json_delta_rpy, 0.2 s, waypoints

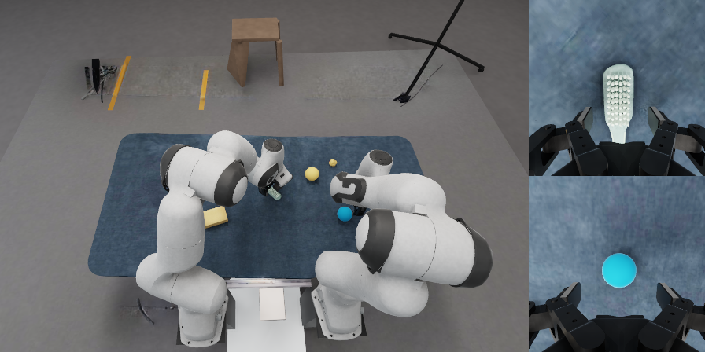R 322 -348 136, 1 0 -100, -100 -1 -1, 85. L 461 -28 29, 0 0 -100, -66 75 0, 64. Camera -166 30 1181, 52 -2 -86, -4 -100 0

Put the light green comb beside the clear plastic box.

{"right": {"position": {"x": 0.0, "y": 0.0, "z": 0.1}, "grip": 0.99}, "left": {"position": {"x": 1.0, "y": -1.0, "z": -6.8}, "rotation": {"roll": -0.1, "pitch": -0.1, "yaw": -0.1}}}
